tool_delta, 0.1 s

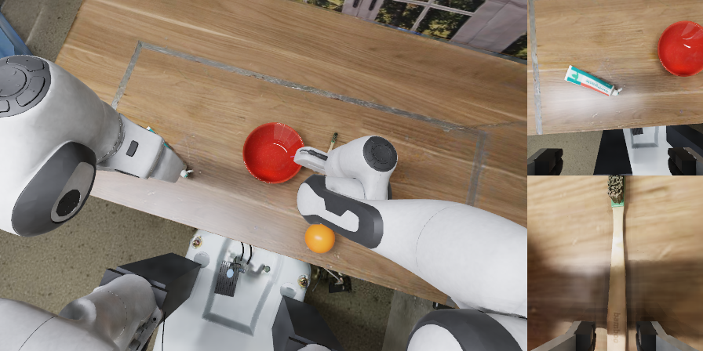R 168 845 155, -18 98 6, 92 19 -33, 28. L -228 552 122, 1 100 -3, 94 -2 -34, 78. Camera 865, 0 99 17, 100 0 0

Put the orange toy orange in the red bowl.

R494501458500500500540
